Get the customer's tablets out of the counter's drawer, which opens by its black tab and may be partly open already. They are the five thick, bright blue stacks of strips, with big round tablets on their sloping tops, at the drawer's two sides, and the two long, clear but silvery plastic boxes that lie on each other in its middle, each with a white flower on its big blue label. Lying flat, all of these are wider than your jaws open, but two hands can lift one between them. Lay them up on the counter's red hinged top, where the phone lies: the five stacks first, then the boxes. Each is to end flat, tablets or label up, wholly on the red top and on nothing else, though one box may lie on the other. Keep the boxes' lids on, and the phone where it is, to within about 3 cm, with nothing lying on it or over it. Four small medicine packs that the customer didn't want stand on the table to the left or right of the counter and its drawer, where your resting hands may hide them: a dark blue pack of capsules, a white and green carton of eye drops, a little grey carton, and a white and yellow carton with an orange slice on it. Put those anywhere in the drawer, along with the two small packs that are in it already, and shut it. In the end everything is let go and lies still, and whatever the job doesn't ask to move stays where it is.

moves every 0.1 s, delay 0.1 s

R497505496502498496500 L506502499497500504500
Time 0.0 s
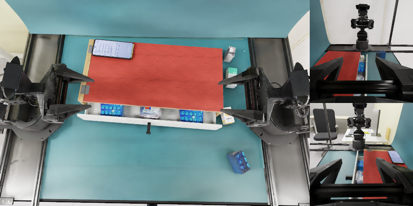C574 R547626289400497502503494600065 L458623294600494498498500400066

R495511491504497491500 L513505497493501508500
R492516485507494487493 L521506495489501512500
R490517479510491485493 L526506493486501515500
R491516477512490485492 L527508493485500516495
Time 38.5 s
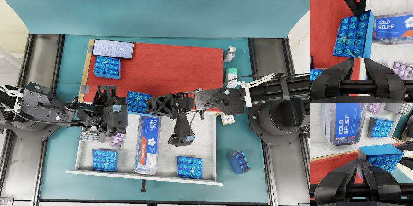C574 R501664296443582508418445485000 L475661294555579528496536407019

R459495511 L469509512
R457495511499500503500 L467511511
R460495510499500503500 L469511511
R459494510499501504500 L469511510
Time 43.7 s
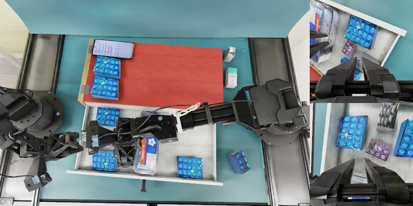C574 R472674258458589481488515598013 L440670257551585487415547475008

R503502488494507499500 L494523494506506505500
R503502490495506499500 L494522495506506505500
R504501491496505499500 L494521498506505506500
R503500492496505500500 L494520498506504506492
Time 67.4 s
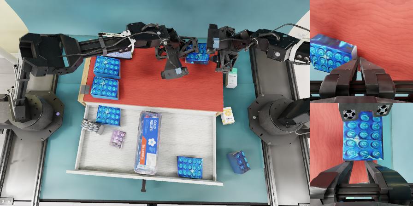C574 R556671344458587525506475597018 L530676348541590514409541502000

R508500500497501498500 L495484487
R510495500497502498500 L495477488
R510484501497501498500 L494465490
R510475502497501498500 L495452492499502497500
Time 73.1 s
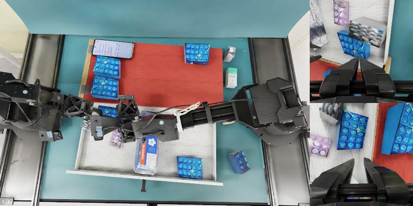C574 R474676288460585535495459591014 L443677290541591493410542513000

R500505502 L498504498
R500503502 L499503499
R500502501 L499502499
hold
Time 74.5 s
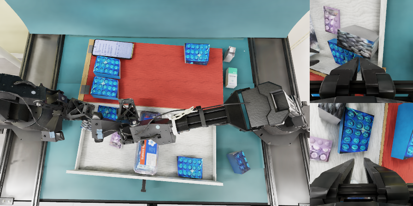C574 R472684288461584538497458591014 L441687288539591486409541512000

R503524500 L500519503
R503516500 L500512502
R502514501 L501510502
R502513502 L502509503
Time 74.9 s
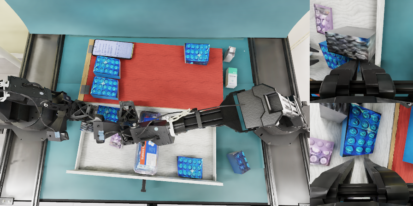C574 R472690288461584538497458591014 L441693289539591485409540512000

R502515503 L502508504
R501513503 L501508503
R501510503 L500506502
R500509504 L501505503
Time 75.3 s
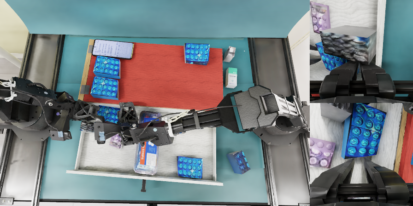C574 R472694288461584537496458591014 L442696289539591485409540512000

R499509505 L503506504
R498505505 L502504503
R499502505 L501501502
R499500505
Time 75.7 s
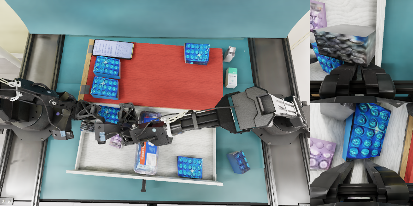C574 R471696288462584537495458591014 L442698290538591485409540511000

R499500503
R500501503
R500500503
R500500503
R500500503
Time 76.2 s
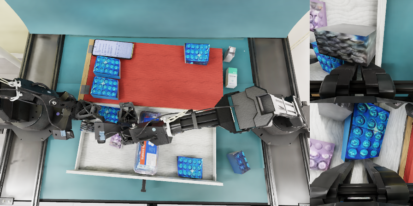C574 R471696288461584537496458591014 L443698290538591485409540511000

L502499500
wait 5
R497500501 L504500499
R494500502 L507500500
R491501501 L510499500
R489500501 L513499500
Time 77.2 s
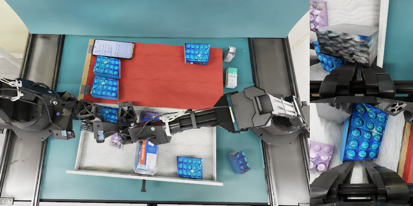C574 R470696289462585537495458591014 L443698290538591485409540510000

R491499500 L513497499
R491496500 L513496498
R494493498499500504500 L513493496501500497500
R496488495499499505500 L513490493501501495500
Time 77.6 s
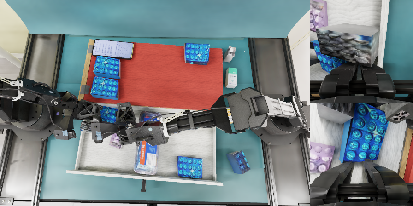C574 R470696288465586538494458591014 L443698290537592485408538509000

R496476494500499509500 L512478492501501491500
R494463493500500513500 L511466492501502487500
R493455496500500514500 L508462495500502487500
R492452499500499514500 L506463498501501488500
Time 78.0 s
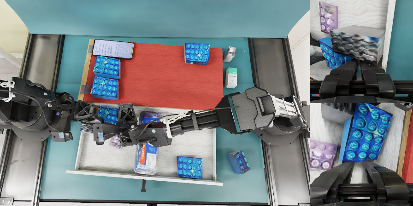C574 R471693287460584537497458591014 L444692288543589485411545510000

R492464500501499511500 L506474500501500491500
R494476499501499507500 L505486500501500495500
R495484499500499505500 L506493500500500497500
R496485498500499504500 L506494499
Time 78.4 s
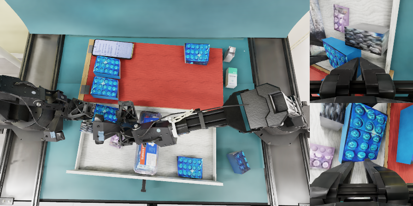C574 R470686287454580538500457590014 L444685288549586486414551510000

R496485498500499504500 L506495500
R496485498500499504500 L507495500
R496485498500499504500 L507495500
R496485499500499504500 L507495500
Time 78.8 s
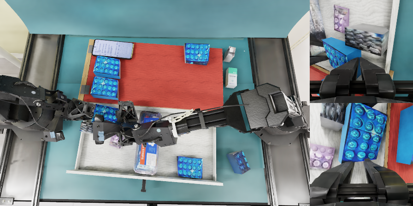C574 R470686287454580538500457590014 L444685288549586485414551510000

R496485499500499504500 L507495500
R496485499500499504500 L507495500
R496485499500500504500 L506495500
R496486499500500504500 L507494500
R496486499500500504500 L506495500
R496485499500500504500 L506495500
R496486499500499503500 L507495500
R494476498500499504500 L504484499
R491466496500499504500 L501474498
R486450494500500504500 L496459496
R484440492500500504500 L493450494
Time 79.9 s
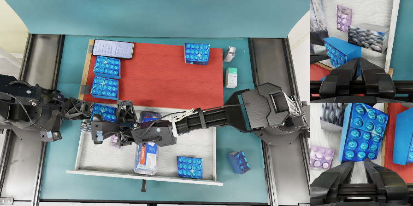C574 R468681287453580538500457590014 L443679287549586485414551509000

R484434491499499504500 L494443494501501497500
R486434491499499504500 L495440495501501497500
R497436496500499504500 L506440500501500497500
R507440500500499504500 L516442504
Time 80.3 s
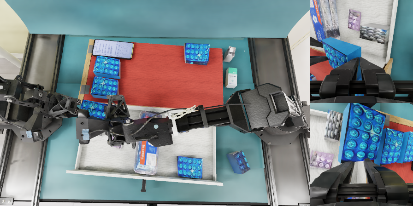C574 R465664285453580537500457590014 L439663286550586486415551510000

R520451506500499504500 L529455510500499497500
R528459511499499505500 L537468514499498497500
R527472512500499504500 L538478515499498497500
R530482513500499504500 L539486515499498498500
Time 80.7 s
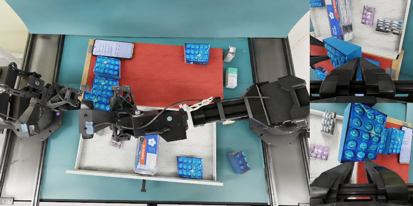C574 R472651288452579537500458591014 L447649289551585486415552511000

R533488514500499504500 L542491516499498498500
R531490512500498503500 L541493515499498497500
R532491513500499503500 L542494516499498497500
R533492513500499503500 L543494516499499497500
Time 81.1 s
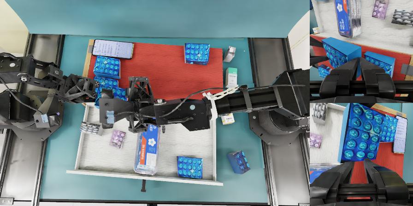C574 R484649294451579537500458591014 L459648294550585487415552510000

R531492512500499504500 L541494515499499497500
R531493513500499504500 L541494515499499497500
R532493512500498504500 L543494515500499497500
R529494512501499503500 L540494515500499497500
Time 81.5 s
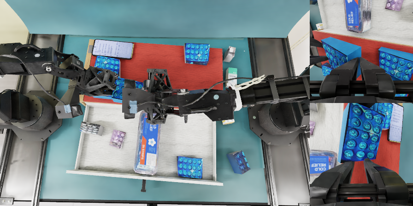C574 R497648299451579537500458591014 L471648300551585487415552509000

R530494512501498503500 L541494515500499497500
R531494512501498503500 L543494515499499497500
R529494511500498503500 L540494514499499497500
R529496511500498503500 L540494513499499496500
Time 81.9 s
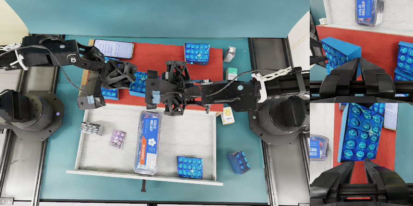C574 R509648305451579537501458591014 L484648306551585487415552508000

R530497511500497503500 L542494513500499496500
R527498509501497503500 L540493512500500496500
R527502509500497503500 L540495512500500497500
R529505509500497503500 L542497512500500497500
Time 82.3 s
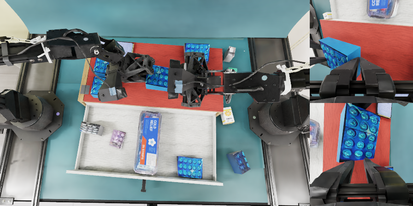C574 R522647311450578537501457590014 L496649311551585488415552508000

R526505508500497502500 L539497511500500497500
R525509507500497502500 L538500510500500496500
R526514507499497502500 L539504510500500496500
R523514506499497502500 L537503509500500496500
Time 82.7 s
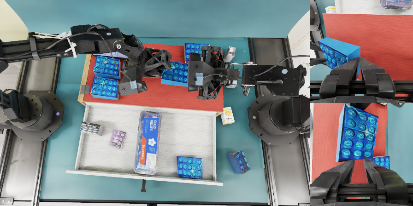C574 R534649317449577537501457590014 L508652316551585488415552507000

R521520505 L535507508500500496500
R521526504 L535511508500500495500
R518527503 L532511506500500495500
R516529503499497501500 L531512507500500495500
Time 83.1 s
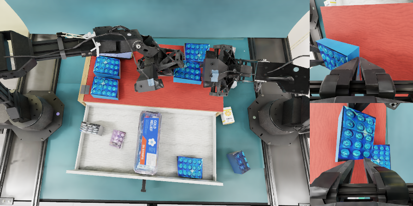C574 R544656321448577538501457590014 L518660321551585488415552507000

R517533503 L531514506500500496500
R512527501 L527508505500500495500
R505523498499498499500 L520504501500500497500
R502523496499498497500 L515502499500500499500
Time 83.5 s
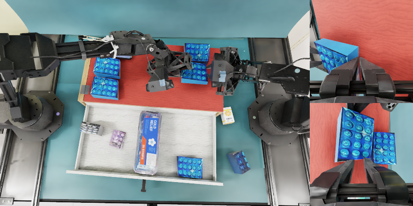C574 R551664325448576538501456590014 L525670324550586487414551507000

R499524494499497494500 L511502498501500501500
R497522493499497493500 L508501497501500503500
R496520491498498492500 L507498495500500504500
R496519490498498491500 L506498494500500504500
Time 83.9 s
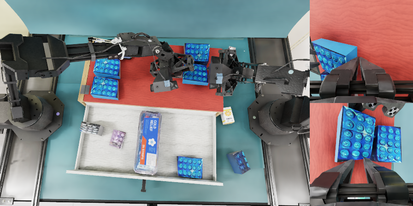C574 R553670326454580538498456590014 L527675325544589487411545506000

R497515491498497491500 L503499493500500504500
R497512491499497492500 L502501493500501504500
R499509491498498495500 L499500494
R501507491498498497500 L496501493
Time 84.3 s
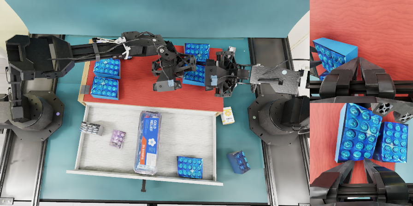C574 R554672326459583538495456590014 L527675325540591488409541506000

R502505492498498498500 L494500493
R504504493499498498500 L492497494
R506498494 L490490494
R508494494499498497500 L489483494
